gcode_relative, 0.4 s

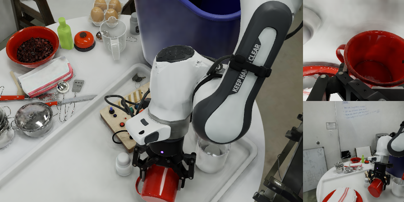R 420 165 82, -15 35 -93, -95 -29 4, 82. Camera 258 466 914, 30 -48 -82, -85 -53 0

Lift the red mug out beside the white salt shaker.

G91 G1 X0.0 Y0.6 Z-10.9 A0.5 B0.5 C-0.4 S41.7
